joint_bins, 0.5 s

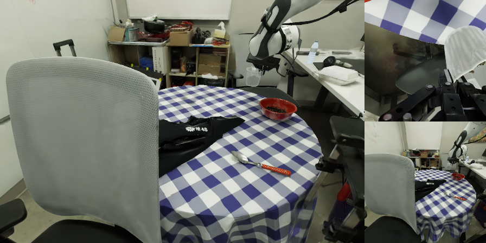R joints -30 66 -29 -81 16 163 47, 458 -662 153, 3 -48 -88, 99 -11 9, 6. Camera 393 414 470, 38 -76 -53, -90 -44 0

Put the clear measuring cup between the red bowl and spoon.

189 93 105 34 139 159 162 0
